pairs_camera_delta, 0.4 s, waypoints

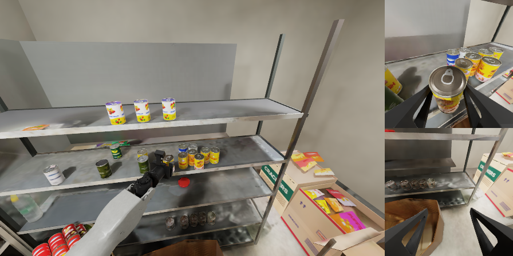R 327 761 715, 2 -9 100, 100 -1 -2, 89. L -129 183 714, 28 -24 93, 96 13 -26, 57. Base. Camera 582, 0 -89 -46

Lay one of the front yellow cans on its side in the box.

R: position x=+0 y=+0 z=+0 rotation rx=-0.1 ry=+0.0 rz=+0.0 grip=-1 | L: position x=-49 y=+79 z=-129 rotation rx=-1.0 ry=+19.1 rz=+9.4 grip=-41 | base forward=+0 left=+0 turn_left=+0.0
